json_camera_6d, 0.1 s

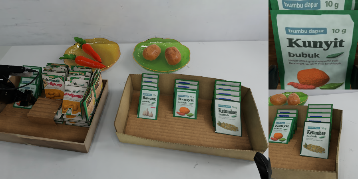R 310 142 396, -7 -50 86, 100 0 8, 100. L -391 36 676, 10 26 96, 99 9 -13, 76. Camera 530, -2 -70 -72
{"right": {"position": [0.310, 0.142, 0.396], "rotation": [0.036, -0.864, -0.502, 0.997, -0.003, 0.076], "gripper": 0.100}, "left": {"position": [-0.391, 0.036, 0.676], "rotation": [0.124, -0.961, 0.249, 0.987, 0.094, -0.129], "gripper": 0.076}}

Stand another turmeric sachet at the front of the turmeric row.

{"right": {"position": [0.310, 0.142, 0.396], "rotation": [0.035, -0.864, -0.502, 0.997, -0.003, 0.075], "gripper": 0.100}, "left": {"position": [-0.393, 0.025, 0.656], "rotation": [0.122, -0.961, 0.249, 0.988, 0.093, -0.126], "gripper": 0.071}}
